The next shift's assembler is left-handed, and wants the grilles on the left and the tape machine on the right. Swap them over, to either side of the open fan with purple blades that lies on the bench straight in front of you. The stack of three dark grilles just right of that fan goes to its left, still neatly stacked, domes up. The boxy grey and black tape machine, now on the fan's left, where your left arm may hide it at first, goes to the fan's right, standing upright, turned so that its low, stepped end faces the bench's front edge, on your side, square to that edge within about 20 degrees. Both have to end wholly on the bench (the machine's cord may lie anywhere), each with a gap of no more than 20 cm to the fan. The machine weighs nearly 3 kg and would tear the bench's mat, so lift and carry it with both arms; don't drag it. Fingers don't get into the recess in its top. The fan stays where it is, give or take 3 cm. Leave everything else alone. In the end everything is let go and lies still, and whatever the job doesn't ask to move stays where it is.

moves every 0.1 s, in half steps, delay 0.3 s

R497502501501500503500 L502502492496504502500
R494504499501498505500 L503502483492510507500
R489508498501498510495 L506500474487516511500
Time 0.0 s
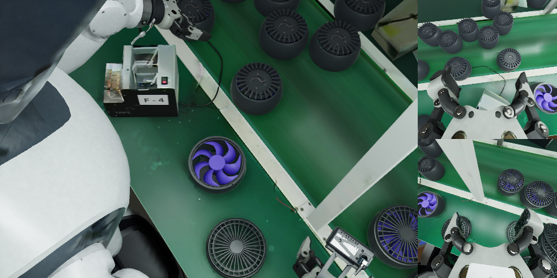C566 R563706283548559564579502439121e461693218 L499700414573558537545500411121e393696352

R490510497502498513495 L508500470483520513500
R489510496504498514494 L510500467481522512500
R487512495503498515500 L511500465480522514500e513488568
R484514495502498517494 L511500462481524517494e508482581
R484516495503496518495e517484466 L509502461483526518494
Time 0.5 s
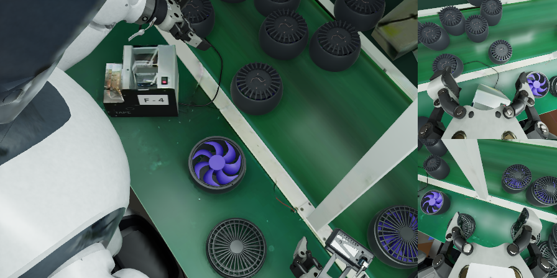C566 R560707283542562567580510440117e462693217 L500702407571568519533492406121e397696358

R484516495502496520493e520480458 L513502459481524517494
R480520491500496521495 L513502459481522517500e490446617
R477518496502496520493 L507504460482524519500e496440609
R480518495502496520495e515476462 L508504458483526520500
R481518493502496520493e520470454 L510502455482524519495
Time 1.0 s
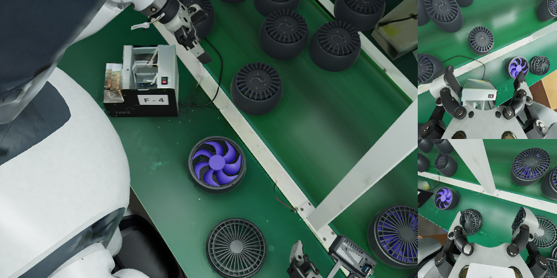C566 R556710283530565570578525443107e466690211 L503702394561578489514476404114e400690377

R478522494502494520495 L511500453482522519495e533444566
R477522496502496520493 L509502452483522520494e538442562
R477522496502496520495e519474467 L512500451483522520500
R479520497504496521492e523468460 L514498444481522521495
R477524491500496521495 L517496436480520523500
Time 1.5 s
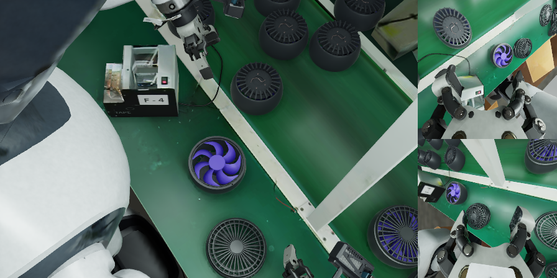C566 R551714282515566573574541447097e469686204 L505703381542583462499459409109e405677397

R480518495501496519493 L516498433485516521493
R480514498502496517495e520476474 L516498433488512521494
R488512497502498513500e522472471 L513496438490510517500e555470504
R485516494500496512495 L513500438492502514494
R484514495501496514495 L513504434495496513494
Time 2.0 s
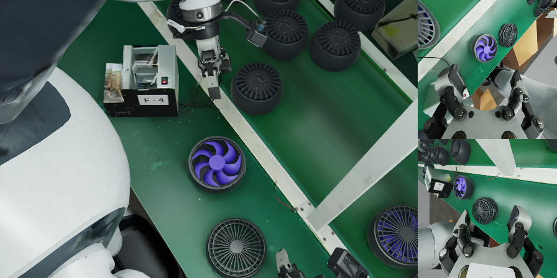C566 R545718282501565576567556451087e473682199 L508702365518580443494443418100e419666405

R483512497501496514500 L511504425493496512500e532492493
R491508499500498507500e517478482 L507500453497498505500e519480504
R493506500502498508500e519474479 L503510460499492502495
R484512495500496512500 L506516443497484501495
R484514495501496514500 L500522428497482501500
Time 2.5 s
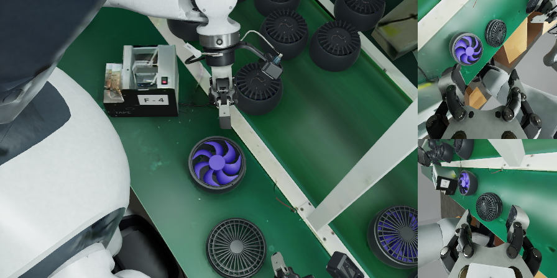C566 R542721281492564577562563454081e476678196 L511702349509577437501437423093e429663404

R490508497501498510500 L499512453498492499500e497500501
R494508499502498508492e519482488 L497516457498488496495e487506502
R487508499504496514492e524478486 L502528453500476493495
R485514494499496513495 L492528447497482494500
R484514495499496513495 L492532447496480491500
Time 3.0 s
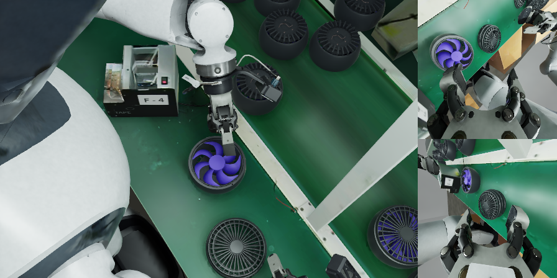C566 R540723281485560578556570456079e480675193 L513706336517576438512435424087e428666402

R482512499503496515500 L497536442498474487500
R489510498503498511500e521484492 L490528455497484494500
R489512498502498513500e527480490 L491528453496484491493
R481518496502496517500 L499538451497472485493
R488514497502496513500 L487530455495484493500
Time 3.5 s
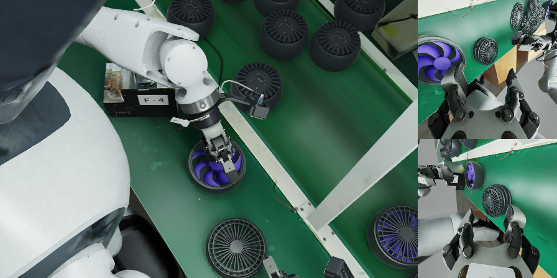C566 R536725281476556579548578460070e484672192 L513714324536573443522433429084e420675397

R492512498501496510493 L486532457495484493500
R491514499503496511493e527488497 L500538461497476485500
R491514499502498508500e525484494 L487534455495484493500
R495516497499498506500 L488530465496488495495
R494514499500498507500 L496528475498486492495
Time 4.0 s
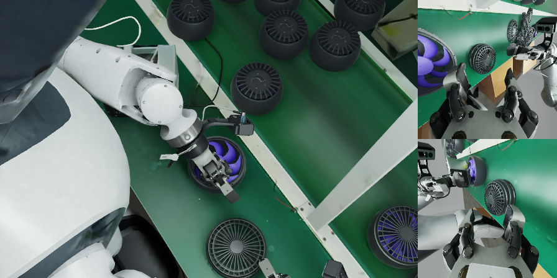C566 R533728281468551580540584463065e489671191 L514721315556567451527430434077e411685387

R496512500501498505500 L492532474497488494500e467522453
R497510501501500505500 L494526478498490496500e473518459
R497506501e516486496 L496516486498494499500
R498506499e517484494 L498512492498496499500
R498510496 L500514496
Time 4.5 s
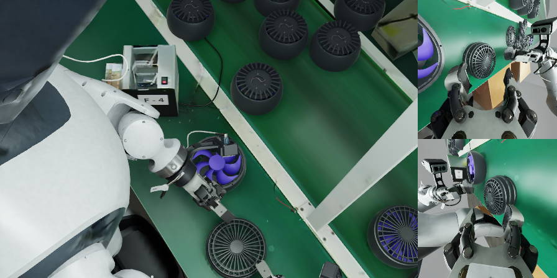C566 R532732281464548580535586464063e493669191 L512729308566562457529426439073e402691377

R497508498 L499514495499496497500
R500506500 L501512494
R500506500 L498514492
R500506500 L499512495500498500500
R499506502e512494500 L499510495501496498500
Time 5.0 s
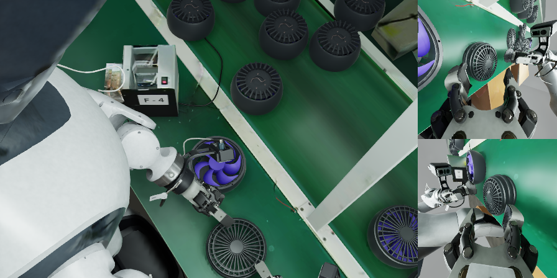C566 R531734281463547580534587464063e495668191 L512732306569560459530425441073e400692373

Re512494500 L499506495
L499502497
hold
hold
Le516492523
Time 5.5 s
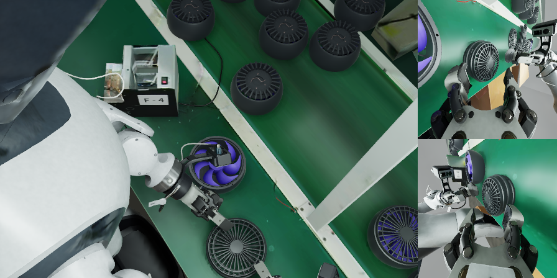C566 R531735281464547580534587464063e496667191 L512735305570560461531425442073e400693372

Le533482547
Le541476556
Le546472557
L498504503e552466558
L499506506e557460561
L497508510e562456560
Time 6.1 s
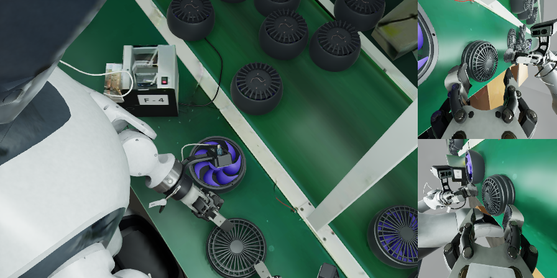C566 R531735281464547580534587464063e496667191 L512734304570559460531424442073e404691377

L497508512e566450557
L496510514e568446554
L496510514e571444549
L496510514e573440542
L499508513e574438536
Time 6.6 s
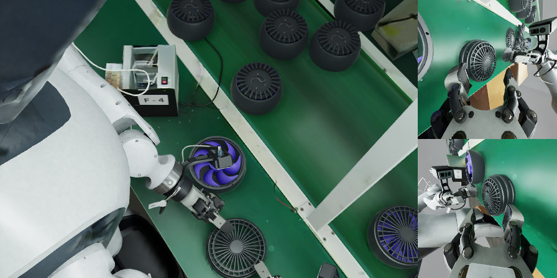C566 R531735281464547580534587464063e496667191 L512733303570558459529424442073e416683388

L499508513e575436530
L498510515e575434526
L497510517e577432519
L500508516e576430512
L500508516e576428505
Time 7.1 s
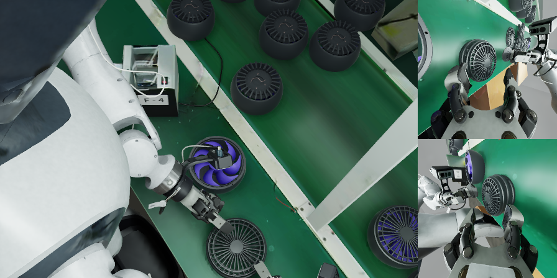C566 R531735281464547580534587464063e496667191 L512733303570558459529424442073e430673395

L500508516e575428498
L499510518e574426492
L501508519e574426485
L502508517e570426479
L502506517
